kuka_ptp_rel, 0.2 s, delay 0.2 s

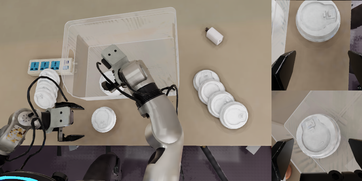R joints -80 -20 48 45 56 61 33, 356 40 68, 13 62 -77, 72 -59 -36, 81. L joints -23 71 -15 -36 -28 47 -59, 208 129 72, 12 -56 -82, -98 -18 -2, 80. Camera 155 -194 705, 24 24 -94, 11 -97 -22

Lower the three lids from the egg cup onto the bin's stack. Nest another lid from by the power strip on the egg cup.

R: PTP_REL {A1 13.77, A2 -12.12, A3 -10.70, A4 -20.82, A5 8.57, A6 1.64, A7 -9.25}
R: GRIP(81.8)
L: PTP_REL {A1 9.32, A2 -13.48, A3 7.62, A4 6.32, A5 6.03, A6 -13.70, A7 0.83}
L: GRIP(81.8)
